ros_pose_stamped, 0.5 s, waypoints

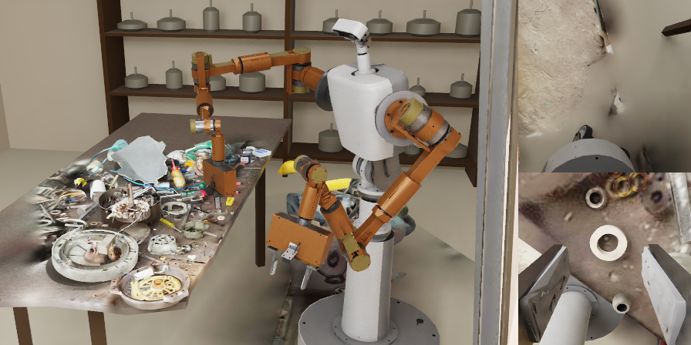R 456 -75 47, -1 0 -100, 20 -98 0, 33. L 429 457 61, 26 1 -97, 62 -77 16, 84. Camera 954 1676 832, -32 -88 -34, -94 34 0
right_pose: {position: {x: 0.4559, y: -0.0746, z: 0.0474}, orientation: {x: -0.995, y: -0.099, z: 0.004, w: 0.000}}
right_gripper: {position: 0.0332}
left_pose: {position: {x: 0.4289, y: 0.4567, z: 0.0610}, orientation: {x: 0.932, y: 0.337, z: 0.125, w: 0.041}}
left_gripper: {position: 0.0836}

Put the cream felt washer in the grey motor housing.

right_pose: {position: {x: 0.4542, y: -0.0761, z: 0.0224}, orientation: {x: -0.995, y: -0.098, z: 0.003, w: 0.003}}
right_gripper: {position: 0.0330}
left_pose: {position: {x: 0.4288, y: 0.4569, z: 0.0609}, orientation: {x: 0.932, y: 0.337, z: 0.125, w: 0.041}}
